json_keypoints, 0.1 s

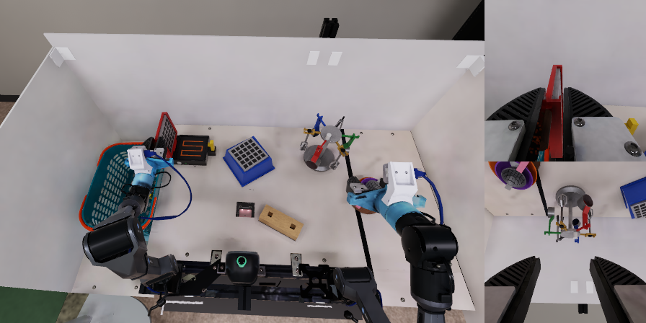R 208 -285 483, 77 -2 -63, 1 100 -2, 63. L 413 362 342, 100 -2 -7, -1 -100 8, 19. Camera -89 29 1077, 50 3 -86, 4 -100 -1
{"right": {"points": [115.1, -283.5, 558.3, 207.8, -327.2, 483.2, 208.4, -243.8, 481.8]}, "left": {"points": [292.9, 364.1, 350.7, 412.4, 342.6, 343.5, 412.8, 381.8, 340.4]}}

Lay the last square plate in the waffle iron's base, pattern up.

{"right": {"points": [114.7, -283.4, 558.4, 207.5, -327.2, 483.5, 208.1, -243.2, 482.1]}, "left": {"points": [290.8, 364.2, 353.8, 410.3, 342.2, 348.4, 410.8, 382.4, 345.3]}}
